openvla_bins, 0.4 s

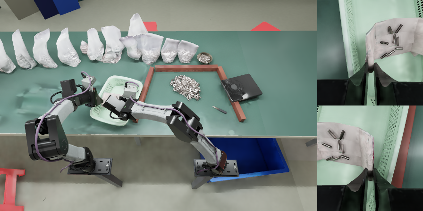R -162 6 1003, -3 -36 93, 99 14 9, 8. L -317 -29 1014, 48 -25 84, 87 23 -43, 8. Camera 943, -2 -50 -87

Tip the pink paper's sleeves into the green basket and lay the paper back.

129 127 124 175 139 119 0 126 127 125 174 140 120 0
